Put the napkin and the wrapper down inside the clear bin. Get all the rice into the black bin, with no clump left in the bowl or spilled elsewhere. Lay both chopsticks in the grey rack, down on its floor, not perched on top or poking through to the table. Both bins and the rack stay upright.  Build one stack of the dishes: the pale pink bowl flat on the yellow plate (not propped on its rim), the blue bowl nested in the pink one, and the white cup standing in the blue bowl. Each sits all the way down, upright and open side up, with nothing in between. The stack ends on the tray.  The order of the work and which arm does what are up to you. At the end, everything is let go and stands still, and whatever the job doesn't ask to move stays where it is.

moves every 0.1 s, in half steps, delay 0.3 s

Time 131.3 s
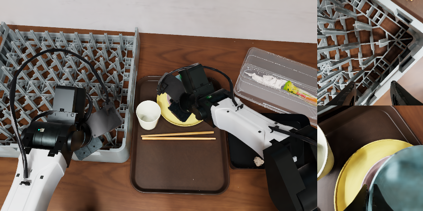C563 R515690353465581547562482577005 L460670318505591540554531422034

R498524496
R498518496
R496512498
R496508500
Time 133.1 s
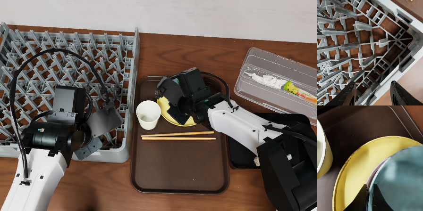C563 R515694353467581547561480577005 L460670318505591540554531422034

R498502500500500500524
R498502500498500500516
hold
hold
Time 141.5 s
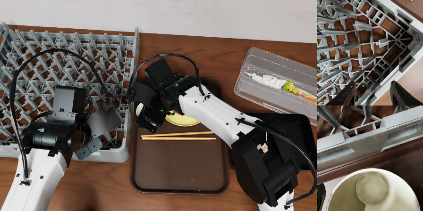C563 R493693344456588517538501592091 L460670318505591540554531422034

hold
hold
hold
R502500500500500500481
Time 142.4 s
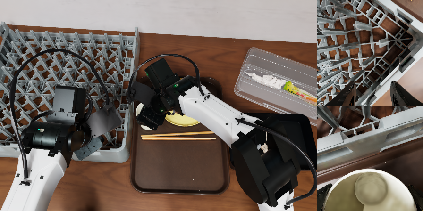C563 R493693344456588518538501592074 L460670318505591540554532422034

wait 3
R502484500
R502470500
R500430500
R498388504
R500350524510500505490
R503326540517500511490
R503362538517500511490
R527404546517500511490
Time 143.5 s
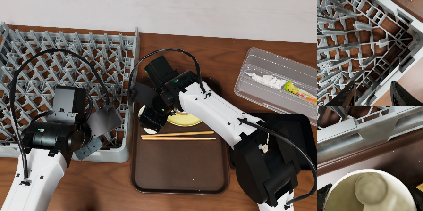C563 R495689341460591511539506592074 L460670318505591540554532422034

R552440551513500509490
R568450554511498507490
R570450557511496509490
R564454558511494509490
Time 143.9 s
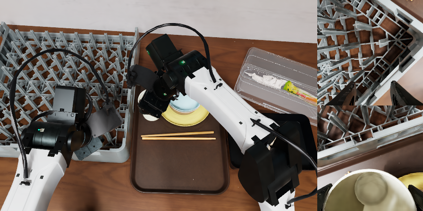C563 R497675345459590514539503592074 L460670318505591540554532422034

R560464554511492507490
R558486552509492507490
R560500552506492506490
R555504548506492506490
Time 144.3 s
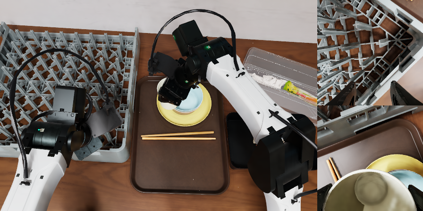C563 R510672353459590516542503591074 L460670318505591540554532422034

R535518536506492506490
R511526521509492507490
R499534510507492508490
R496538494498494504490
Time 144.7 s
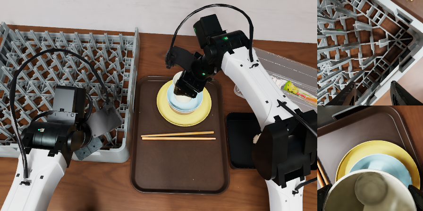C563 R522676361459590516542503591074 L460670318505591540554532422034

R498524496500494504490
R496518500502496506490
R498518498500496504490
R498512498
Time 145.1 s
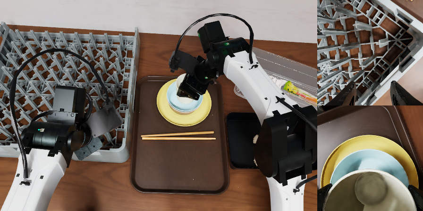C563 R523683363458589518540501591074 L460670318505591540554532422034

R496508502
R496504500
R498508500
R498510500
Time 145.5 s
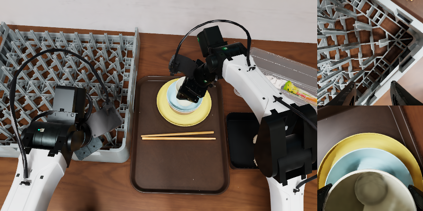C563 R523687363457589518540501592074 L460670318505591540554532422034

R498512500
R498508500
R496502500
hold
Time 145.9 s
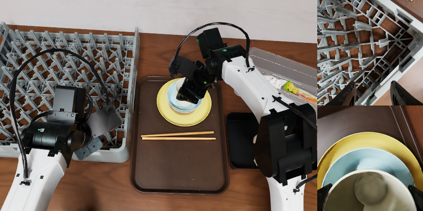C563 R523689363457589518540501592074 L460670318505591540554532422034

hold
R496500500500498504518
R496500500500498504519
R498500500500498504513
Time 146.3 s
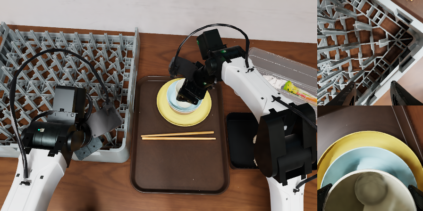C563 R523689363457589518540501592074 L460670318505591540554532422034

hold
hold
hold
R498482500
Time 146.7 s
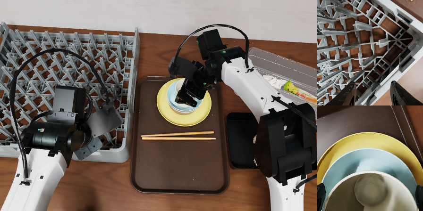C563 R523689363457588518540501592091 L460670318505591540554532422034

R498464500
R498434502
R495402514506500504500
R494386524512500503500
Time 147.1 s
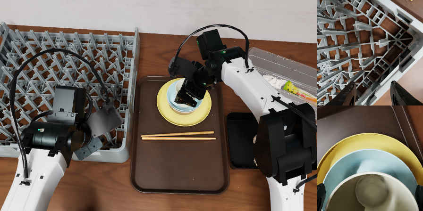C563 R523690362456588516539502592091 L460670318505591540554532422034

R512404501515512507500
R530428476517524509500
R539442457511528507500
R551432450513534507500 L508500501498504500500
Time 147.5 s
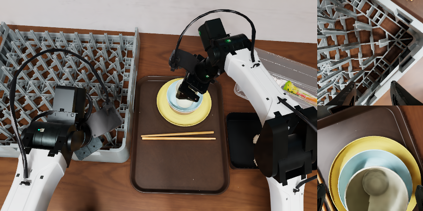C563 R523680361457589515539504592091 L460670318505591540554532422034

R557432450519540509500 L514500505496508502500
R555448452513538507500 L517500507494508502500
R557454450511540507500 L533498516490516505500
R559460448513542507500 L548492523488524507500
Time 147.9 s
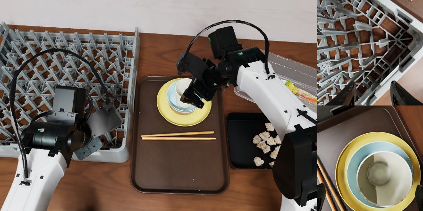C563 R527675355455585526549500587091 L460670318505591540554531422034

R555464450510538505500 L548490525490526507500
R557460452513540507500 L550492525489528509500
R561460452515544509500 L556492526487532511500
R559466454511540507500 L552492527489530509500
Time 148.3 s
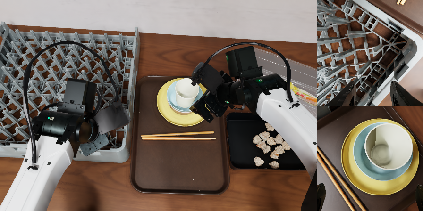C563 R535673345457582537563498577091 L465671319507594534548527416034

R559464454513542507500 L552494527489530509500
R561466452515544507500 L556494528487534511500
R557470454513540507500 L554494526489532509500
R561468456515542507500 L556500526489532509505
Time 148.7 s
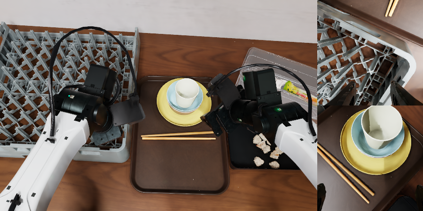C563 R543670336462579549576497565091 L473671322508597525535521409034

R565470453515544509500 L558502526487534509505
R559474456513540507500 L556502524488532507500
R559470458515542507500 L554526522486530503500
R559474456515542507500 L551542519484526501500
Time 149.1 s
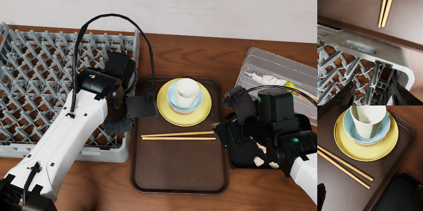C563 R551668327468574559586497551091 L481670326506598516521514403037

R559478456513542507500 L551554515482524499500
R544480473508532505500 L541538507486520497500
R539486477506528504500 L532530506492514495500
R537490477506526504500 L529526508495510492500
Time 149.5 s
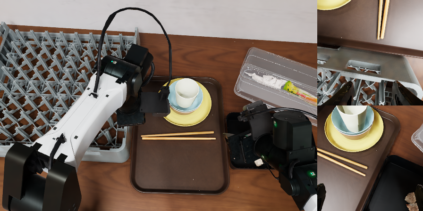C563 R557666319475570567593497538091 L487674330505599509510509401039

R538488475506524504500 L529532508495508492500
R535486480506522504500 L524536500492508495500
R531488482506520502500 L520536495490508495500
R527490484504518502500 L518534493490508495500
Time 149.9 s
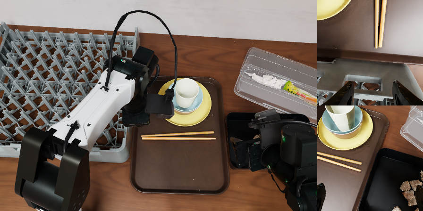C563 R562665314482567572597499526091 L490680332506600504505503400039

R523490490504516500500 L515530491492508497500
R521490491504514500500 L511530489492506497500
R523492488504514500500 L511532489492506499500
R523490484506516502500 L511536489490506499500
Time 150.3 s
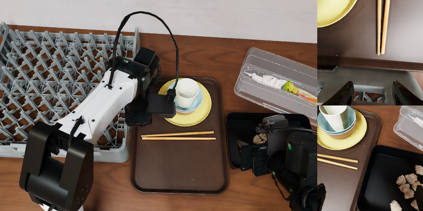C563 R565664311484565574598500520091 L492683333508600503504502400039

R523490488506514502500 L511534491490506499500
R519492491504512500500 L511528489490506499500
R516494495502510500500 L509522489492506499500
R514494495502510500500 L509520489494506498500
